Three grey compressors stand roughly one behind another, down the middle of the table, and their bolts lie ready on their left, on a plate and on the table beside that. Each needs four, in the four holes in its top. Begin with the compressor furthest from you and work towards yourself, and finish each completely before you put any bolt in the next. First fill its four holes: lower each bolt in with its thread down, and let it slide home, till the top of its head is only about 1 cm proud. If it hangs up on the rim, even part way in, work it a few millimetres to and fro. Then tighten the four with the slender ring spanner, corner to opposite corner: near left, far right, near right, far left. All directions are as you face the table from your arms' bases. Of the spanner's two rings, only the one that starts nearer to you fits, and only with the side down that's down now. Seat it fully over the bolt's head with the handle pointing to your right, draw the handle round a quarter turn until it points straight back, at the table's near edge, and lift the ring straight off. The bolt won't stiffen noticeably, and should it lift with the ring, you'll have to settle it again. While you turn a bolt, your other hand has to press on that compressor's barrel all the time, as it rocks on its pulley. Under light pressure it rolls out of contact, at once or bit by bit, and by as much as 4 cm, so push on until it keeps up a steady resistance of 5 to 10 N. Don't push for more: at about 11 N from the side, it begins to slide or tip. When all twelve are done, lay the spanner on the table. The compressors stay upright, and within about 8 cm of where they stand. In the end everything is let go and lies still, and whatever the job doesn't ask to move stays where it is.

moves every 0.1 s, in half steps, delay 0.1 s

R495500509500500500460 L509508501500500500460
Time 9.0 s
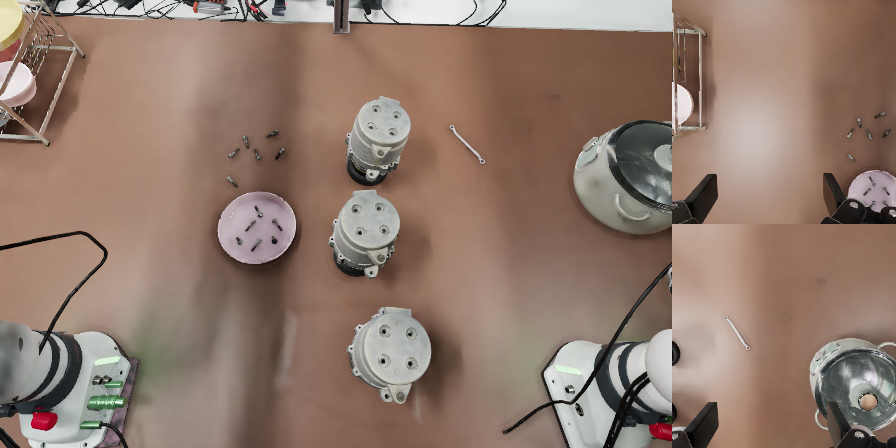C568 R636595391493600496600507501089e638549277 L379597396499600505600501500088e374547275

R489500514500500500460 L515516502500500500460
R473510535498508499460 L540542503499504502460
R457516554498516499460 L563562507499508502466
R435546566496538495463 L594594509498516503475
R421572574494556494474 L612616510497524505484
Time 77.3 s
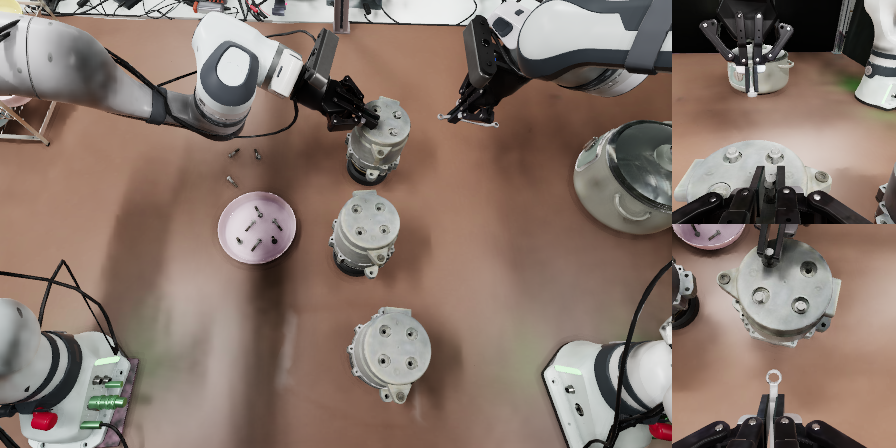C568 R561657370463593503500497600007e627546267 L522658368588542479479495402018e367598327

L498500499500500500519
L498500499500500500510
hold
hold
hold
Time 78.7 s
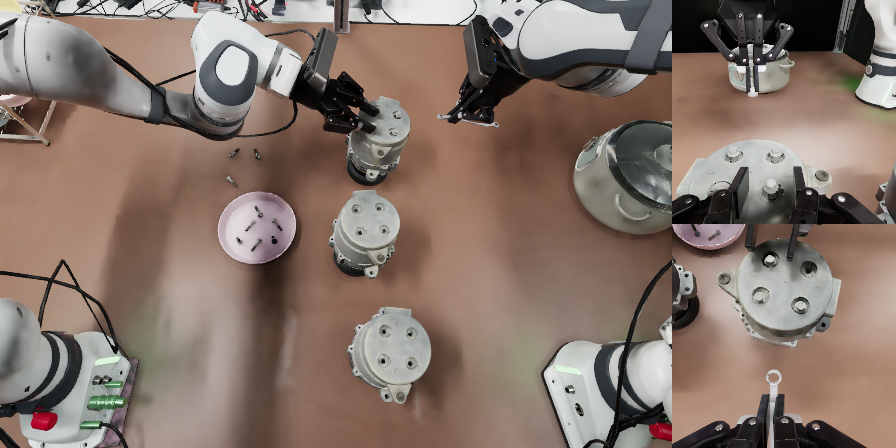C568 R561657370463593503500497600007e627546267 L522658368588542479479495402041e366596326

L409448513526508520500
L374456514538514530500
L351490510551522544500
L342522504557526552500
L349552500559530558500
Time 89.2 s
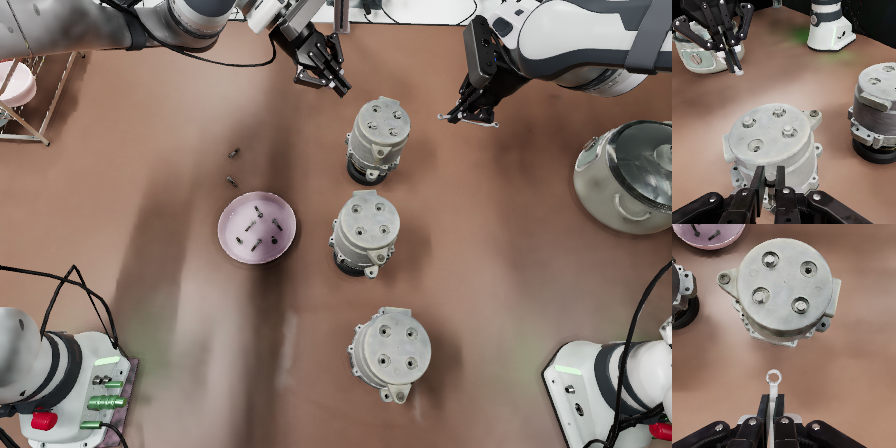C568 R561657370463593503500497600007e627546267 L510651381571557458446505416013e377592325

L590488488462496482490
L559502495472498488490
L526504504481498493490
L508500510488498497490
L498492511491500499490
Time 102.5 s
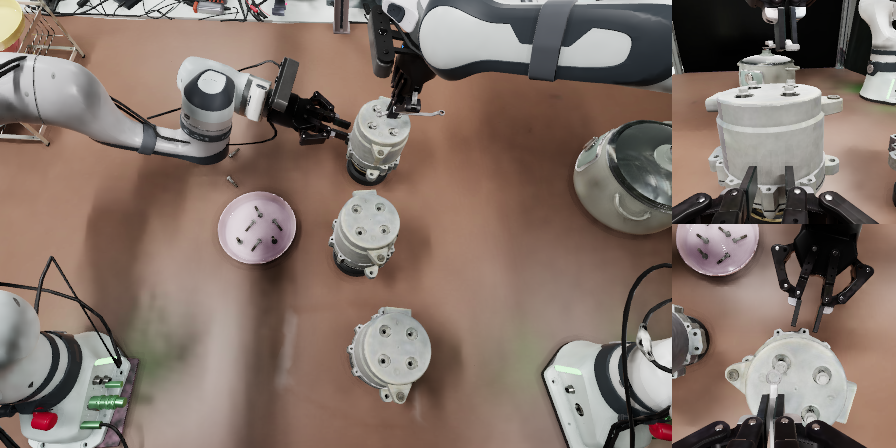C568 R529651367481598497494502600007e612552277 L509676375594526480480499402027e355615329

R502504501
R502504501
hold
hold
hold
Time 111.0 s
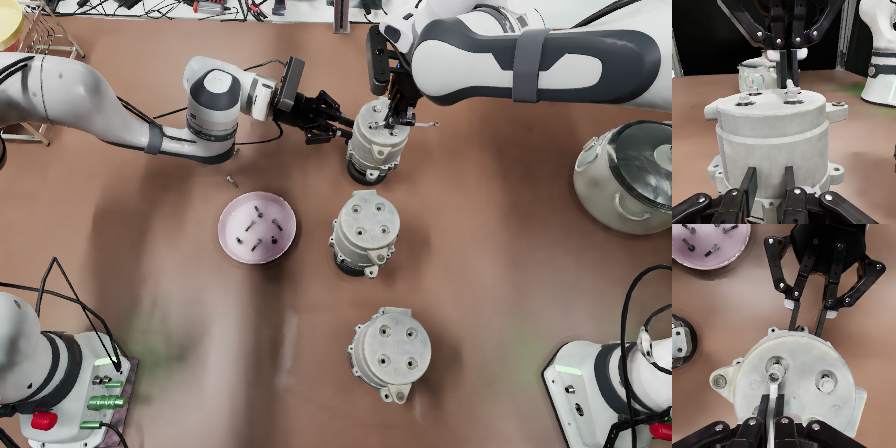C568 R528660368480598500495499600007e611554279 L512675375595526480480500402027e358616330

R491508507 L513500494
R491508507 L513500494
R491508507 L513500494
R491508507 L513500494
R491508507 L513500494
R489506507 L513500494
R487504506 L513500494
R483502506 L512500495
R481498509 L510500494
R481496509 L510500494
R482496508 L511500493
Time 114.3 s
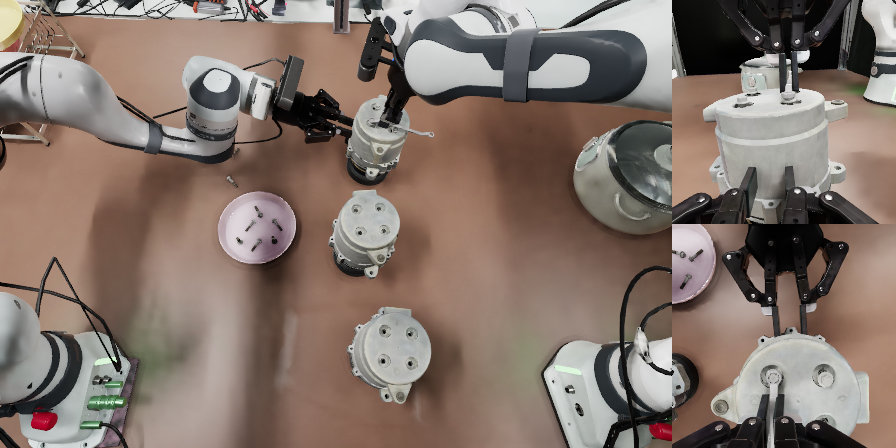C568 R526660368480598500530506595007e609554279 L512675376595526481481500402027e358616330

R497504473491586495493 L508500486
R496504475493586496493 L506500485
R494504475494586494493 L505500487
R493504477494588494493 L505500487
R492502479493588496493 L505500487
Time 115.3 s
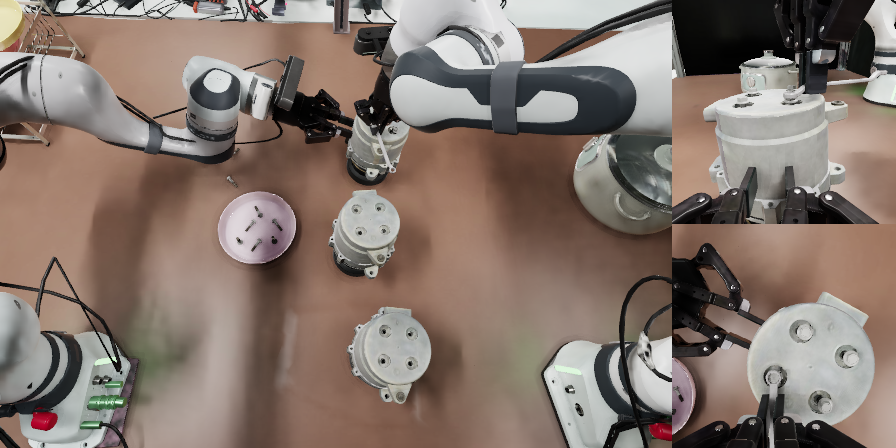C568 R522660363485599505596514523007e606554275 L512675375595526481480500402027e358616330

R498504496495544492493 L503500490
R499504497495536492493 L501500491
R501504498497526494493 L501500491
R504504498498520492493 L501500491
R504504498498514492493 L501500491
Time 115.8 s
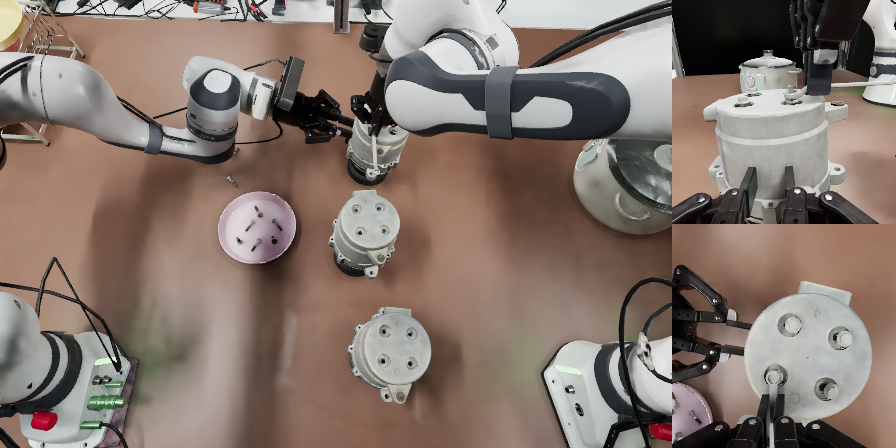C568 R520660363485599506599515501007e605554275 L512675375595526481480500402027e358616330

R505504499498510492493 L501500491
R505504499498508492493 L501500491
R505504499498506492493 L501500491
R505504499500506493493 L501500491
R505504499500506493493 L501500491
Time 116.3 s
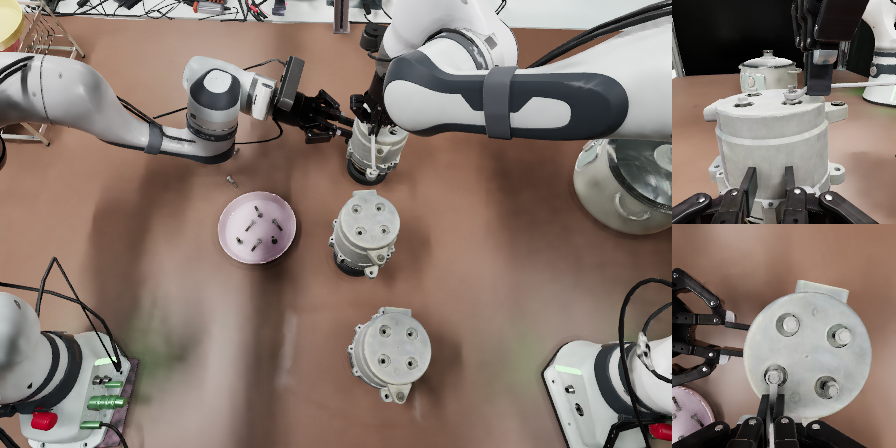C568 R520660363486599506599514498007e605554275 L512675375595526481480500402027e358616330

R505504499500506493493 L501500491
R505504499500506493493 L501500491
R505500499500506493493 L501500491
R506496497500506493493 L499500490
R508490498500506493493 L499500490
R508484498500506493493 L498500492
R510478499500506493493 L498500492
R510474499500506493493 L498500492
R514470504501498494493 L497500494
R517466507501488494493 L497500494
R529466515504466493493 L496500495
R540464523506446494493 L498500496
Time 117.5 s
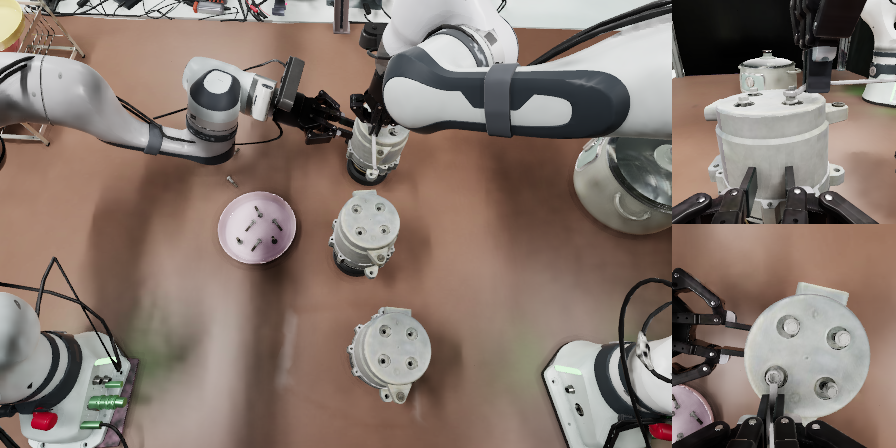C568 R521659363487599505599513501007e605554275 L512675375595526481480500402027e358616330

R551466532508428495493 L499500495
R559474530508416495493
R560478521506408494493
R555482514505404496493 L496500502
R550482509504402498493 L498500503
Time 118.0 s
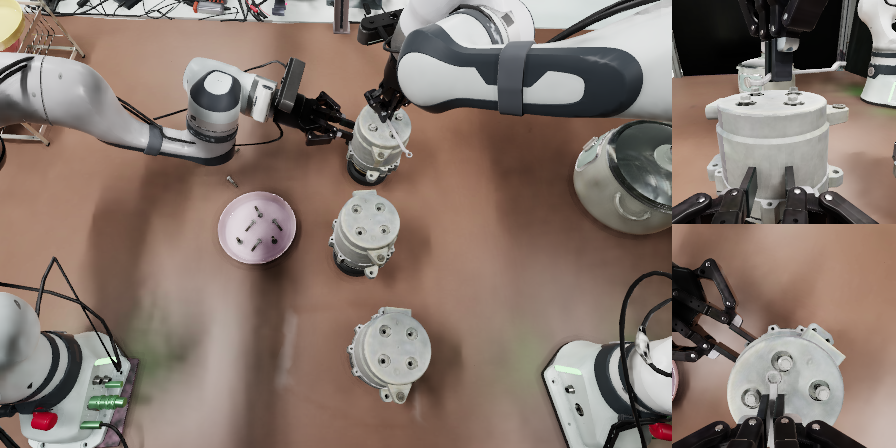C568 R527657370486599506587510548007e607554277 L512675374595526480480500402027e358616330

R547482507505402499493
R549484508505402499493
R548484510507402500493 L499500502
R546486509506410501493
R544488508504416500493
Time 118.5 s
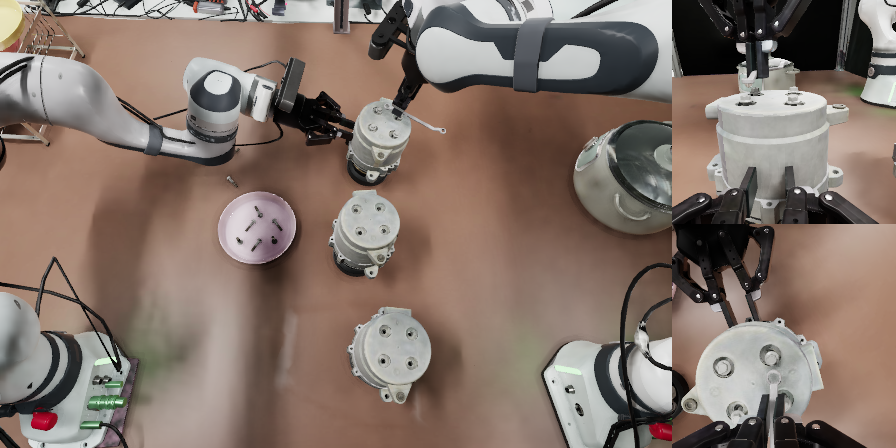C568 R534658375484599503542504591007e610554279 L512675374595526480480499402027e358616330

R541492505504430500493 L501500503
R535494504503442499493
R528496500500458500493
R523500497498468499493 L502500501
R515500495498480499493 L503500502
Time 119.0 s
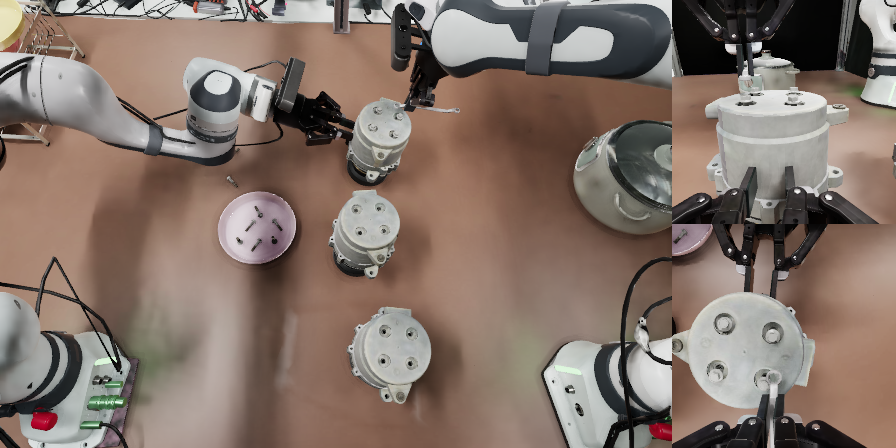C568 R540659378483598501504500600007e612554281 L512675374595526480480499402027e358616330

R511498493498486499493 L503500502
R510494492497492501493 L505500503
R510492492497494501493 L506500501
R509490493 L506500501
R509490493 L506500501
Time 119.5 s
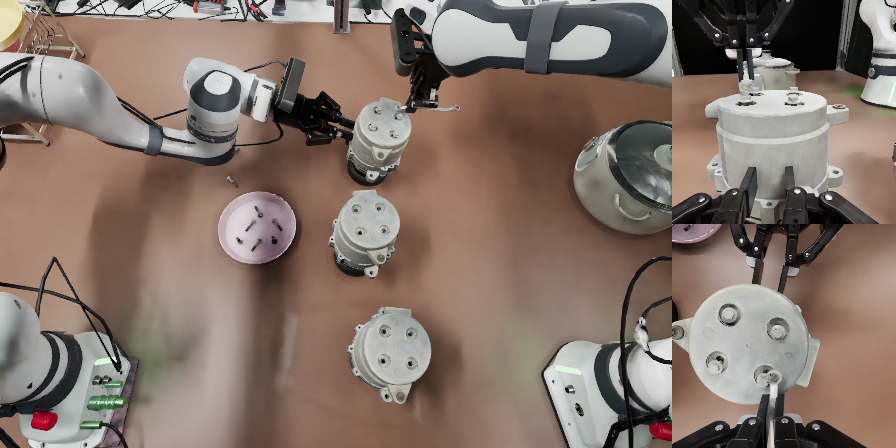C568 R541660378482598500496500600007e612555282 L512675374595526480480499402027e358616330

R510490492 L508500502
R510490492 L508500502
R510490492 L509500501
R510490492 L509500501
R510490492 L509500501
R510490492 L509500501
R507490492 L509500501
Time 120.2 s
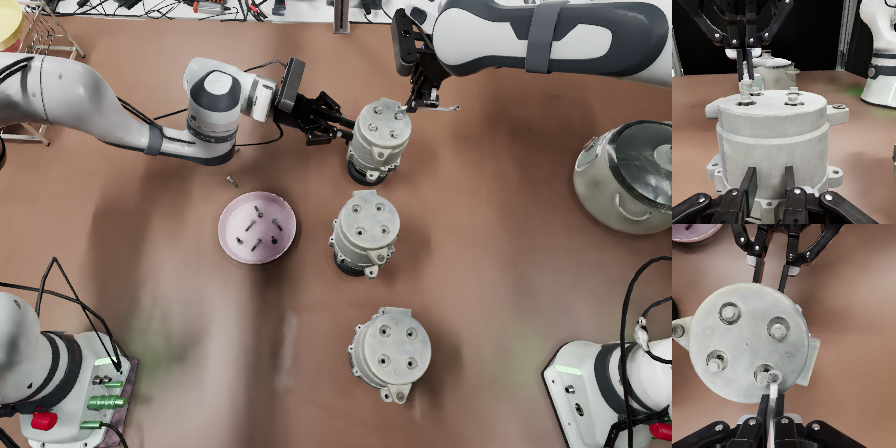C568 R541660378482598499495500600007e612555282 L512675374595526480480499402027e358616330

R504490493 L508500502
R503490495 L508500502
R500492496 L508500502
R500492496 L506500501
R502494497 L506500501
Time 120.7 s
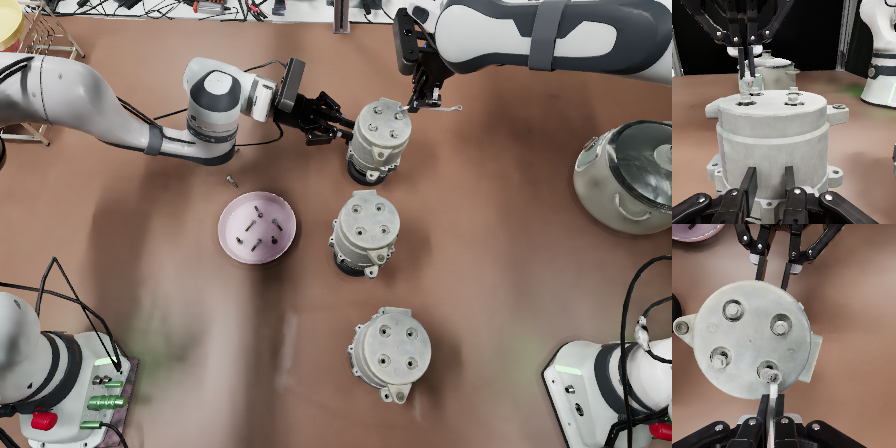C568 R542659378482598498495501600007e612554281 L512675374595526480480499402027e358616330

R502496497 L506500501
R501496498 L506500501
R501498498 L503500502
R501498498 L503500502
R501498498
R501498498
R501498498 L502500501
R501498498
hold
hold
L501500503
hold
hold
hold
hold
hold
L502500501
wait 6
R502498497 L503500502
R504494493503502499493
R504496489
R506500485506502501493
R505502487506502501493
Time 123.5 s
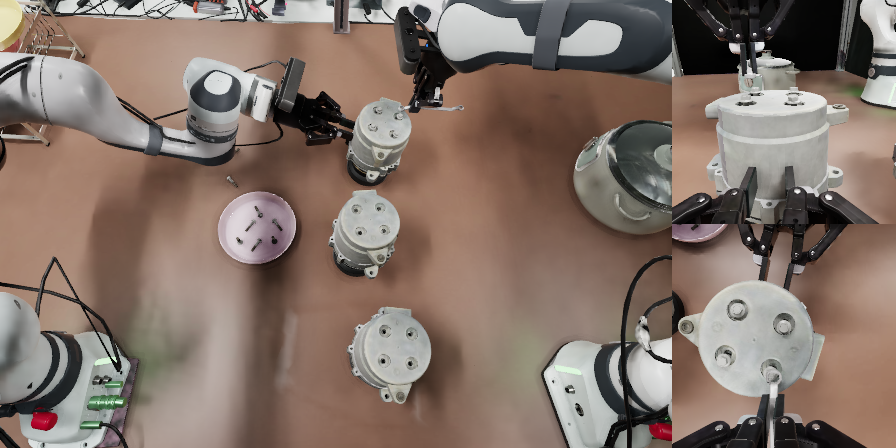C568 R542658377482598498495501600007e613554281 L512675374595526480480499402027e358616330

R503504490509502501493
R499504497507502500493 L502500501
R497504501507502500493
R495502504507502500493
R496502507507502500493
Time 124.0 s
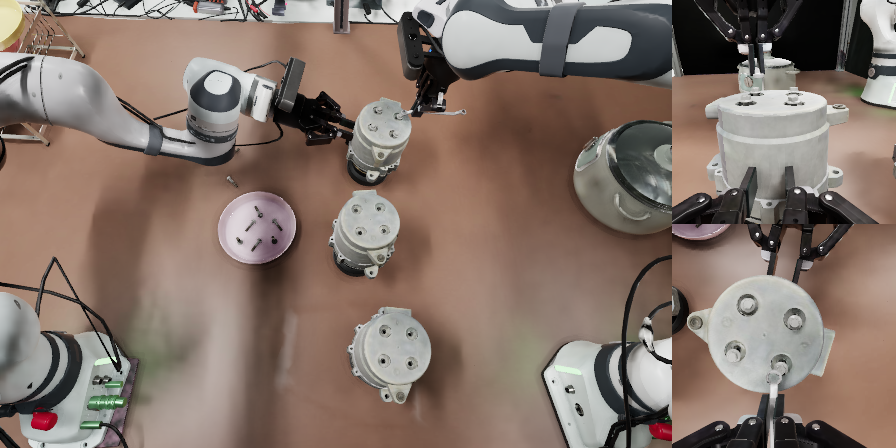C568 R543659375482598498495501600007e614553279 L512675374595526480480499402027e358616330

R496500507507502500493
R496500507507502500493 L501500503
R496500507507502500493
R496500507507502500493
R496500507507502500493
R496500507507502500493
R498502503
hold
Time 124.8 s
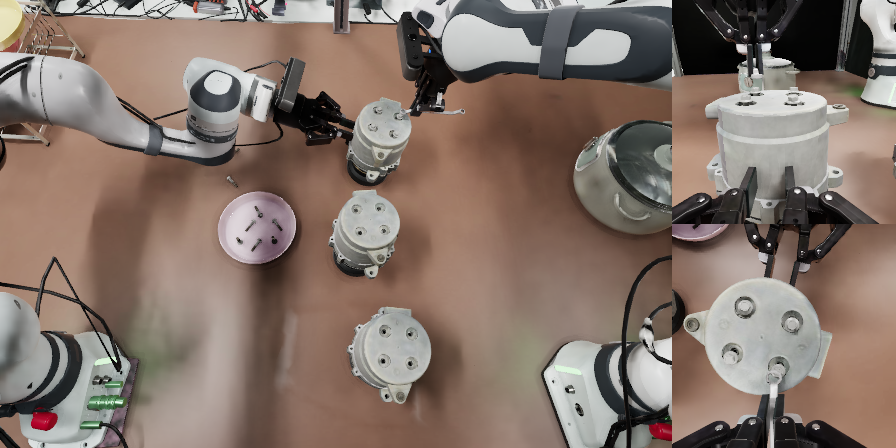C568 R543659375482598500495499600007e614552279 L512675374595526480480499402027e358616330

hold
hold
R502498504
hold
hold
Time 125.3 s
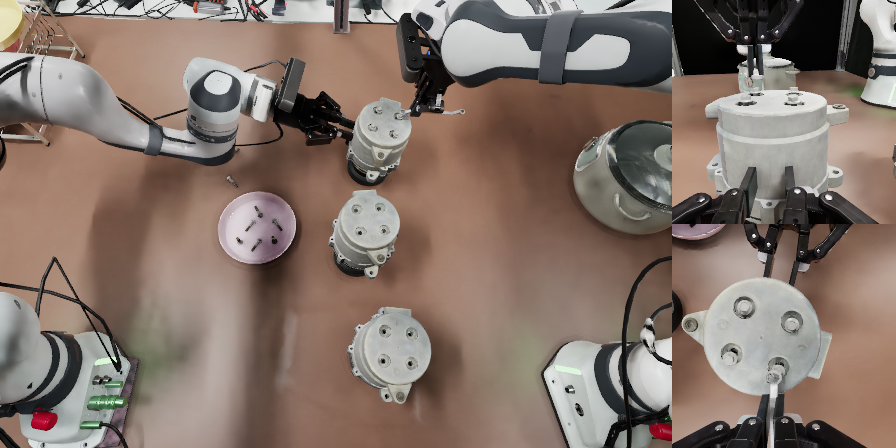C568 R543659375482598502495497600007e614552278 L512675374595526480480499402027e358616330

L502500501
hold
hold
R498506503
R497512505
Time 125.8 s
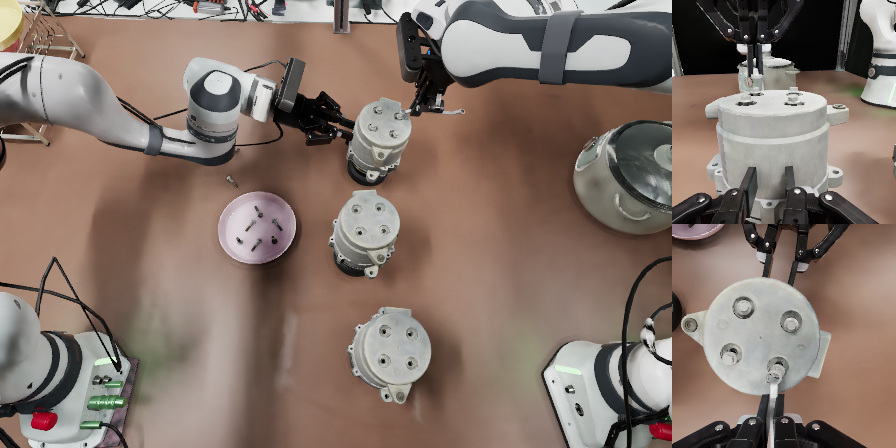C568 R543659375482598502496497600007e614552278 L512675374595526480480499402027e358616330

R494518506
R492522509
R491526511
R490526513
R491520511
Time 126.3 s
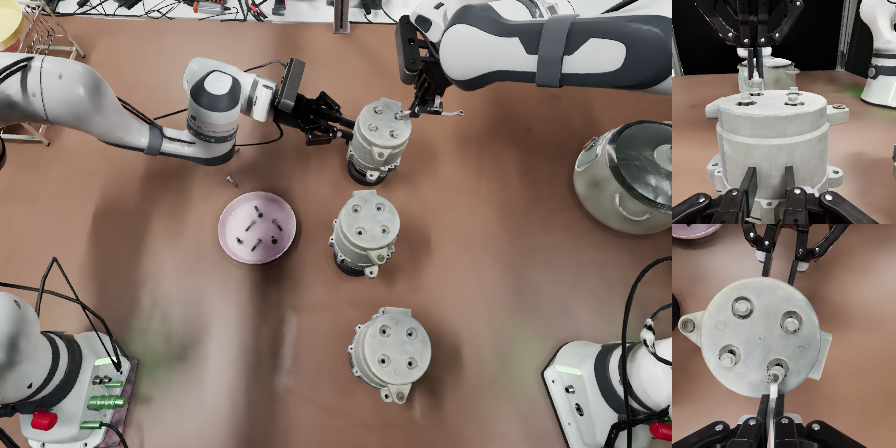C568 R542660375482598502496497600007e614552279 L512675374595526480480499402027e358616330

R492516509
R492510509
R494508510
R494508510
R494508510 L503500502
R494508510
R494508510
R494508510
R493508508 L502500501
R493508508
R494502506
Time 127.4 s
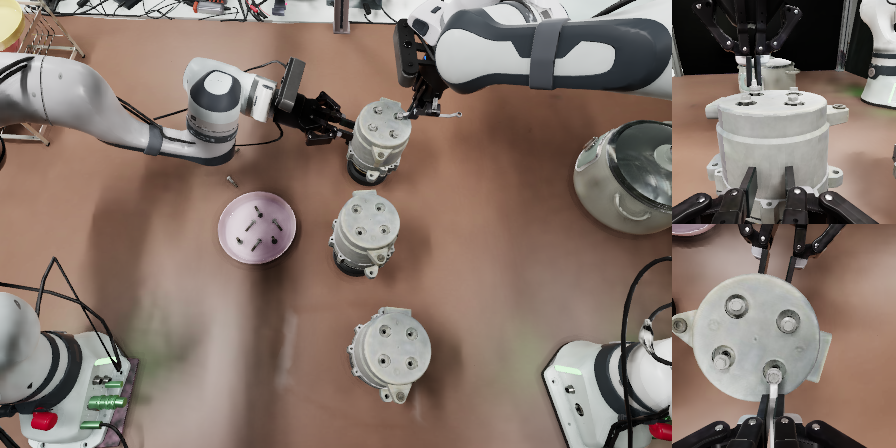C568 R542662376483598502496497600007e613553280 L512675374595526481480499402027e358615330

R495500504
R495500504 L502500501
R497502501496508502493
R500502496495518501493
R501502491494536503493
R498502487492550502493 L503500499
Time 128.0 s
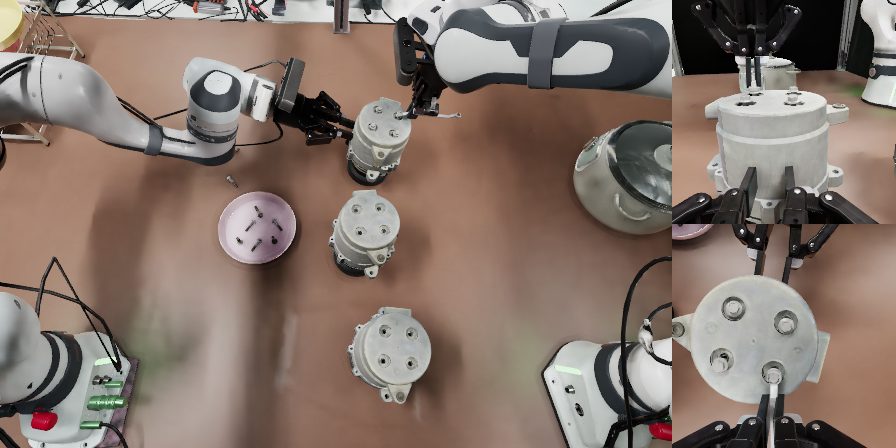C568 R542662376483598502501498600007e613553280 L512675374595526481480499402027e358615330

R497502482492564502493
R497502477490574501493 L504500498
R498502476490578501493 L504500498
R497502473492580502493 L505500496
R497502470492580502493 L505500496
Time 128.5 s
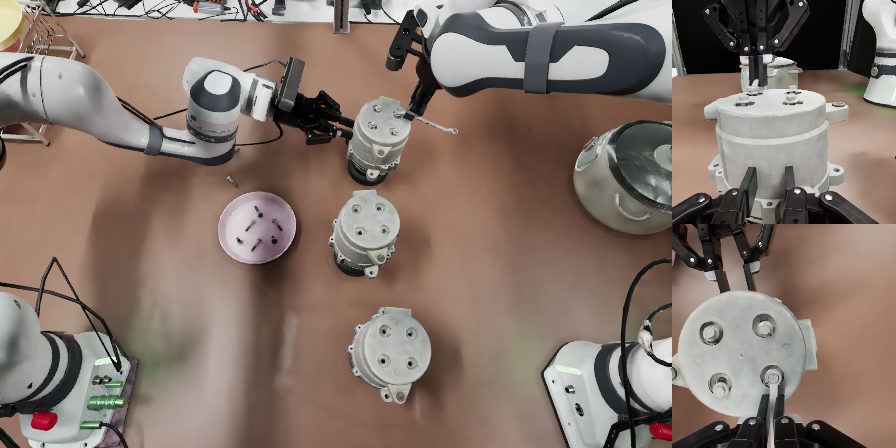C568 R540662375483599503542505591007e612553279 L512675375595526482481499402027e358615330

R496502472493582500493 L506500494
R496502472493582500493 L506500494
R495502474493582500493 L507500492
R495502476493582500493 L507500492
R495502476490582501493 L507500492
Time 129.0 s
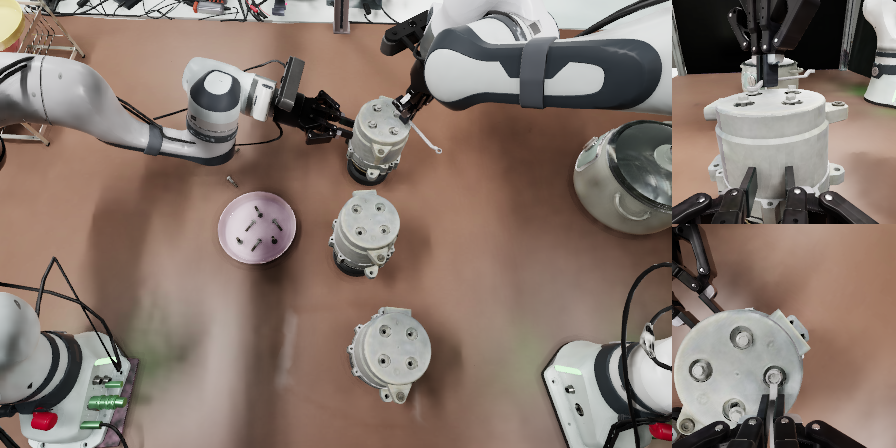C568 R538662373485599505581509557007e611553277 L512675375595526482481499402027e358615330

R496502479490576501493 L507500492
R496502479491572499493 L506500494
R498502483494560499493 L506500494
R499502486494552499493 L503500495
R503502488494540499493 L505500496
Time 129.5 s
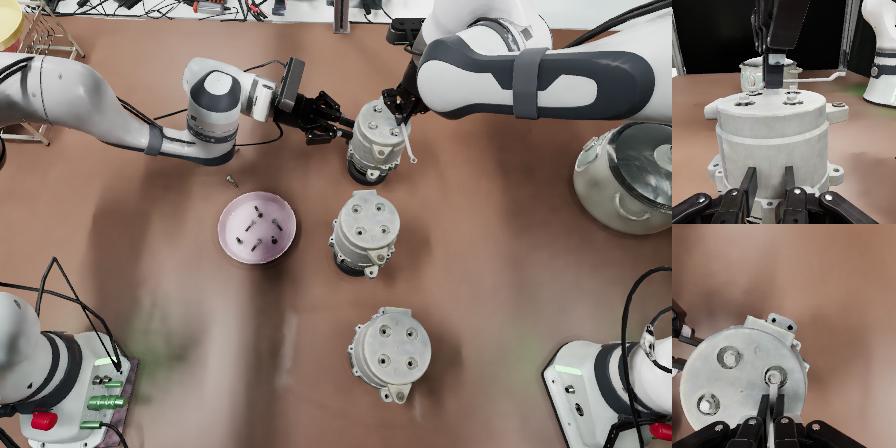C568 R535662371486599507598513514007e610553276 L512675374595526482481499402027e358615330

R503502490495530497493 L504500498
R507502492497520498493 L504500498
R507502492498514496493 L504500498
R507502492498508496493
R509502493498506496493
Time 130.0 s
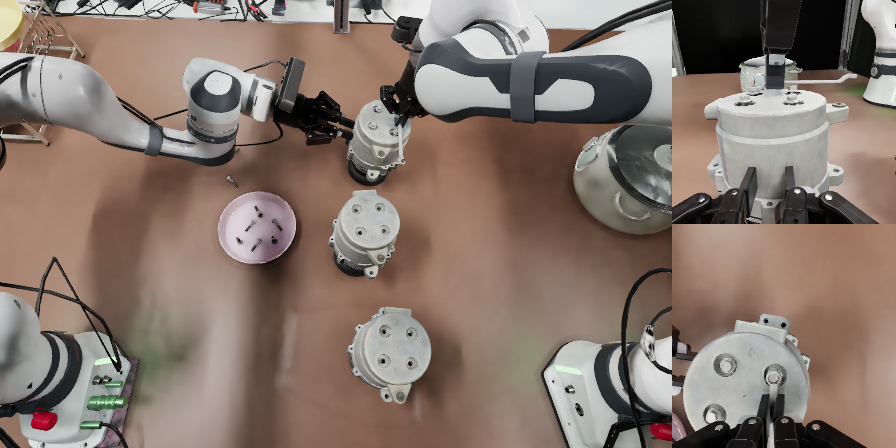C568 R535662371487599507599514498007e609553275 L512675374595526481481499402027e358615330

R509502493
R509502493
R509502493
R509502493
R507502492
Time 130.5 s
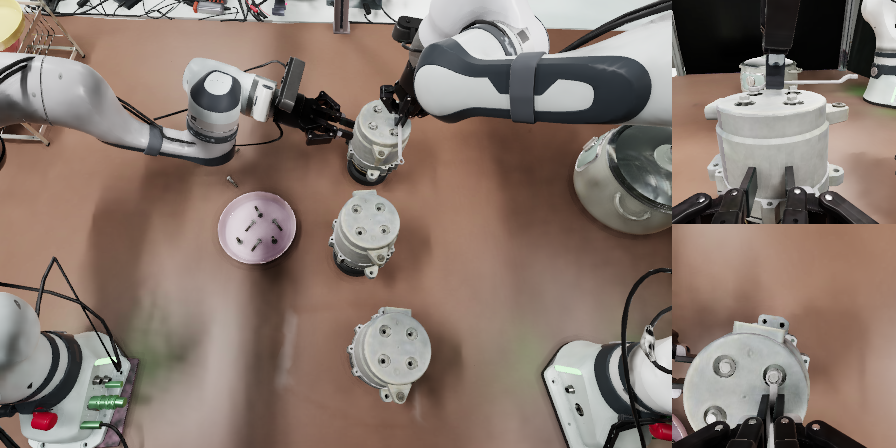C568 R535662371487599508599514496007e609553275 L512675374595526481481499402027e358615330

R507502492
R507502492
R507502492
R506502494
R506502494 L501500498
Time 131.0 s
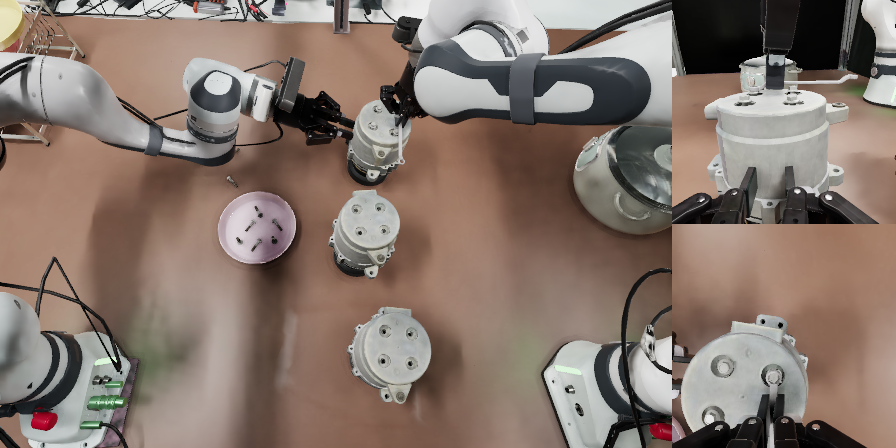C568 R535662370488599508599513495007e609553275 L512675374595526481481499402027e358615330

R503502495
R503502495
R503500495
R502500497
R502500497
R502500497
R502500497
R502500497
R502500497
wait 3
R502496497
R502492497
R502486497
R504480498
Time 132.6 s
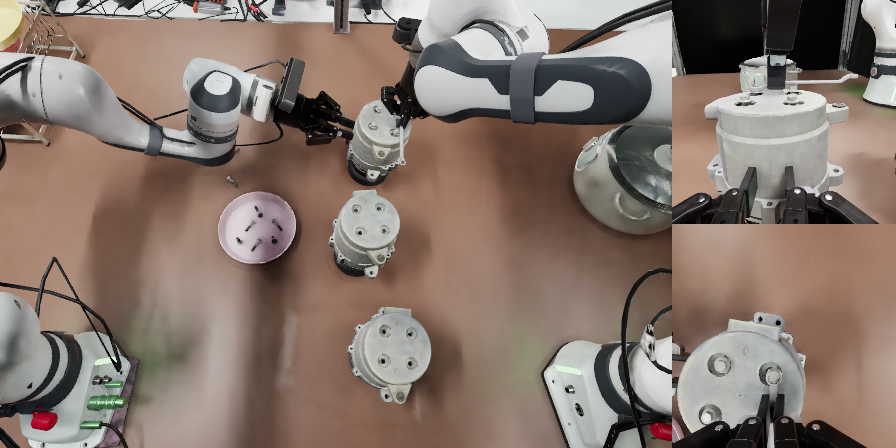C568 R536662370489599507599512496007e609553275 L512675374595526481481499402027e358615330

R503476499
R503472499
R502468501503486502493 L502500501
R500466500503472502493
R502466497505446503493
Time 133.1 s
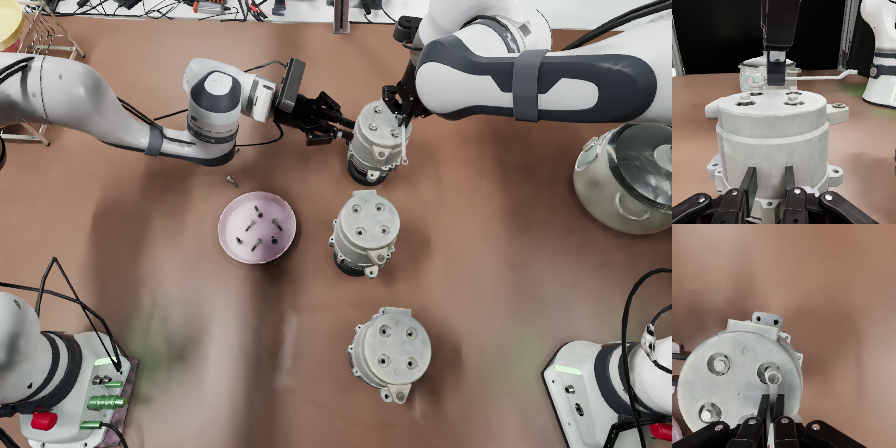C568 R536661370490599506599511498007e610552275 L512675374595526481481499402027e358615330

R504466493508426502493
R506470490510408503493 L502500501
R508474486510398506493 L503500502
R509480480512392507493
R510484476511390509493
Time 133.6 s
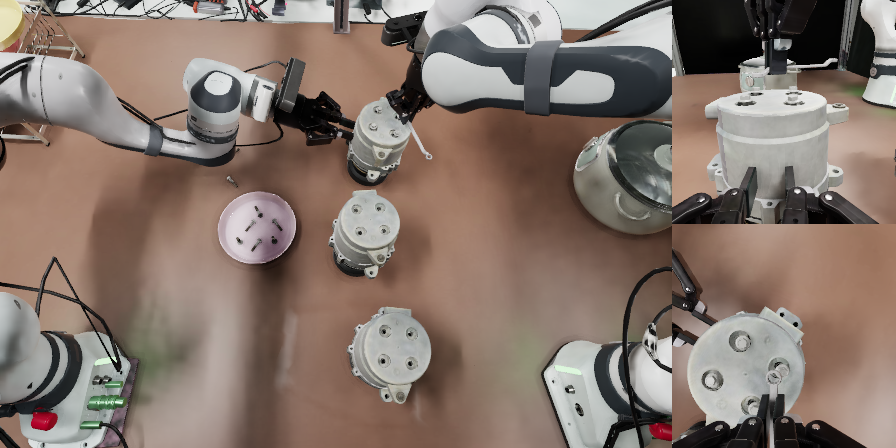C568 R537658369489599505589508544007e611551274 L512675374595526481481499402027e358615330

R509488473513388510493
R508490475513388510493
R507492476514396511493
R505492480514404511493
R503494483513418513493
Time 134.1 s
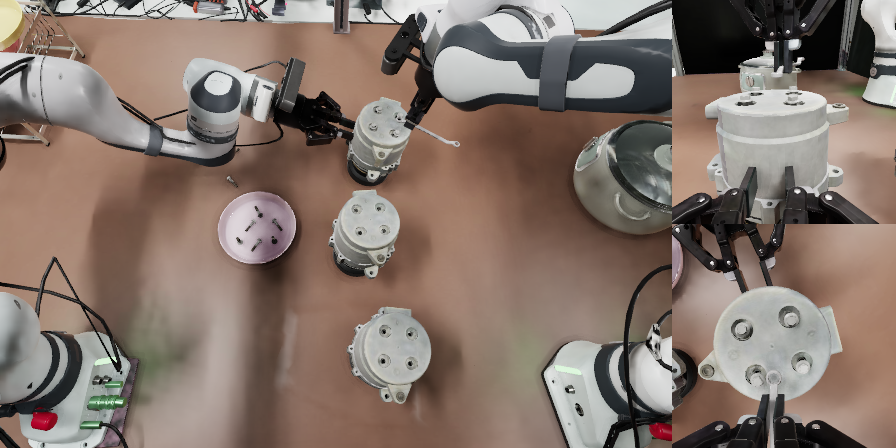C568 R540658366486599502542505591007e614550273 L512675374595526481481499402027e358615330

R501494487513430513493
R499496490512444512493
R496496495512456512493
R495494497509468512493 L502500501
R493492500509476512493
